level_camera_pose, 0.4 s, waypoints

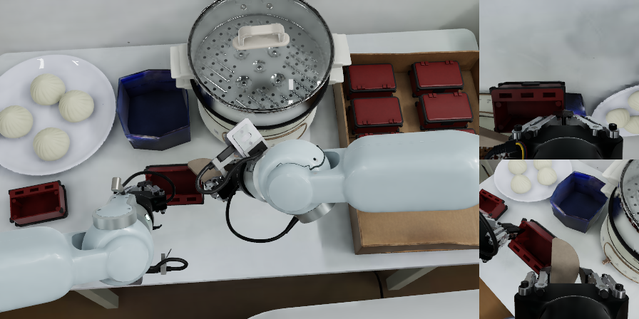R -41 888 344, -38 86 33, 73 6 68, 45. L -173 932 349, -3 77 64, -100 0 -4, 3. Camera 1094, 0 92 39, 100 0 0
R490722336462586533573506568045 L457733337497577564400500496003

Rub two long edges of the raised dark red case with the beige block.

R485721338456585529577519561000 L453728338499551586405473515000
